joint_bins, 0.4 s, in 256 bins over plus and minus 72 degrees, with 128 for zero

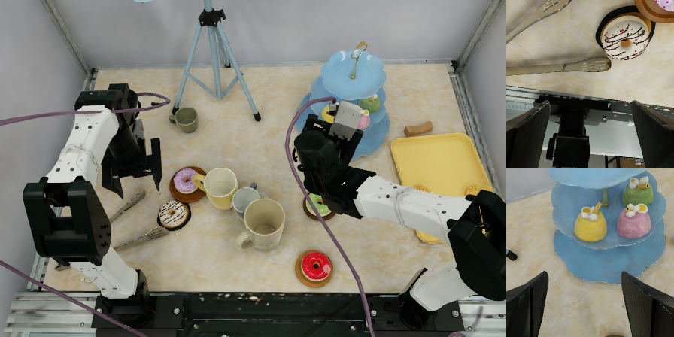R joints 47 83 49 10 59 30, 364 -124 195, 94 -25 -24, -29 -94 -16, 70. L joints 1 94 81 -80 0 -12, 248 308 144, -6 0 -100, 22 -98 -1, 79. Camera -172 9 979, 49 4 -87, 1 -100 -4

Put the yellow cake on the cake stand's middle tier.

128 128 128 128 128 128 203 128 128 128 128 128 128 226
